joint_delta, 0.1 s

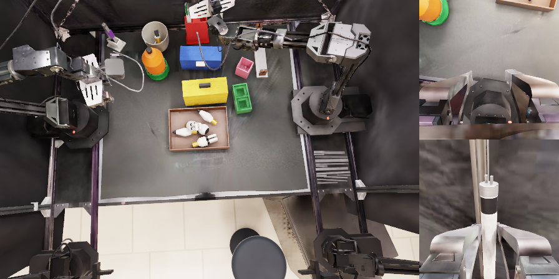R joints -22 13 8 -96 50 110, 367 -31 300, 94 29 -15, 29 -96 -1, 18. L joints 7 -39 32 2 87 -5, 33 281 254, 3 -15 -99, -99 -15 0, 42. Camera -287 -21 1020, 19 -1 -98, -6 -100 0

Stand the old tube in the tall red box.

R499510514481505531482 L500500500500500500501
